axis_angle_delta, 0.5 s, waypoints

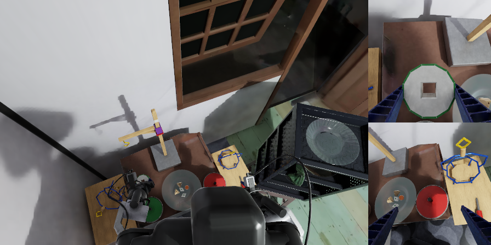R 259 -177 231, 66 39 -64, 25 -92 -30, 103. L 320 291 129, 66 2 -75, 24 -96 18, 76. Camera 48 59 1342, 46 -1 -89, -4 -100 -1

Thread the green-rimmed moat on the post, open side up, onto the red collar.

right position: 1.2 9.5 4.7; rotation: 0.85 0.42 0.32 24.7; gripper: 9.9
left position: -1.5 -2.7 6.6; rotation: -0.47 -0.88 -0.04 17.4; gripper: 3.4
